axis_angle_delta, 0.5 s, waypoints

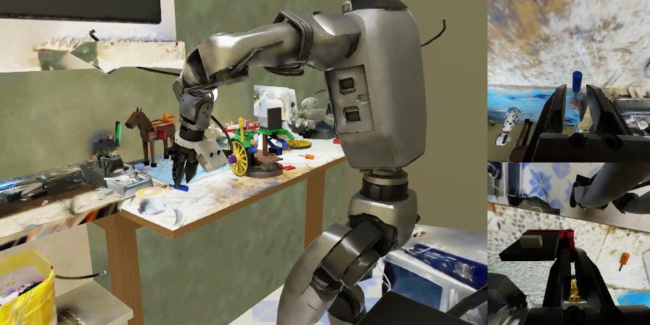R 172 -254 50, -8 2 -100, -18 98 4, 5. L 261 247 25, 30 1 -95, -6 100 0, 25. Camera -363 749 302, 64 -71 -29, -74 -67 0

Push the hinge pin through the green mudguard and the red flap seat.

right position: -0.1 0.0 0.1; rotation: 0.77 -0.58 -0.25 0.4; gripper: 0.0
left position: 0.2 0.0 -0.7; rotation: 0.33 -0.16 0.93 0.4; gripper: 2.6
